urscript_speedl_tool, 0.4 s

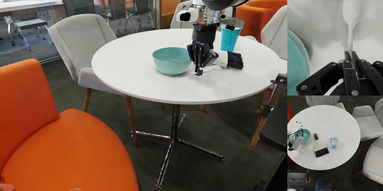R 181 302 584, -1 100 -1, 43 -1 -90, 8. Camera 354, -3 56 83, 100 5 0

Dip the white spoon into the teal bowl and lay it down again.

speedl(in_tool([0.000, 0.000, 0.031, 0.00, -0.01, 0.00]), a=5)
rq_move(255)
